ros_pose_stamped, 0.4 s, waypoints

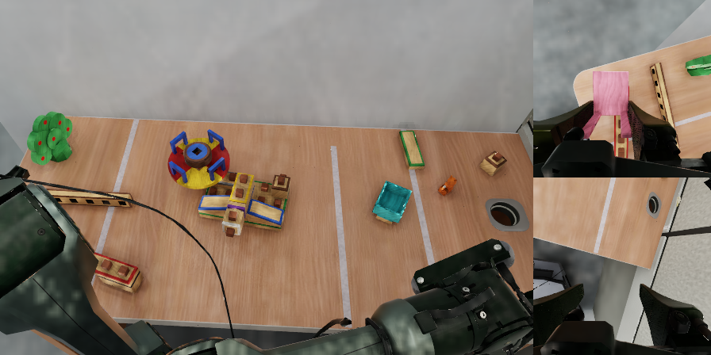R 58 -319 143, 14 -45 -88, 28 -84 47, 85. L 193 423 100, 7 26 -96, 96 -27 0, 51. Camera -112 -31 712, 58 3 -81, 6 -100 0
right_pose: {position: {x: 0.0582, y: -0.3193, z: 0.1432}, orientation: {x: 0.958, y: 0.155, z: 0.035, w: 0.240}}
right_gripper: {position: 0.0854}
left_pose: {position: {x: 0.1928, y: 0.4230, z: 0.0999}, orientation: {x: -0.788, y: -0.600, z: -0.108, w: 0.084}}
left_gripper: {position: 0.0512}

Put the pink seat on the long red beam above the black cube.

right_pose: {position: {x: 0.0583, y: -0.3192, z: 0.1434}, orientation: {x: 0.958, y: 0.155, z: 0.036, w: 0.240}}
right_gripper: {position: 0.0860}
left_pose: {position: {x: 0.2088, y: 0.4234, z: 0.0983}, orientation: {x: -0.790, y: -0.599, z: -0.100, w: 0.089}}
left_gripper: {position: 0.0099}
